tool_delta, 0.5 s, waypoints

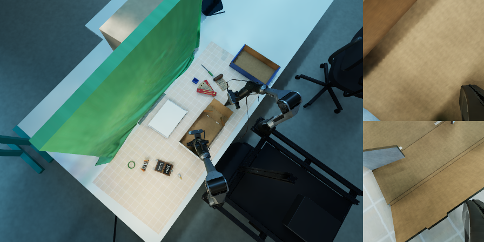R 324 1160 365, -51 81 -28, -31 13 94, 0. L 110 1203 107, -2 98 19, 99 0 12, 0. Camera 1218, 0 98 21, 100 0 0

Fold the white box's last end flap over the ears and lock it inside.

R502493504502501502500 L497501509499500499500
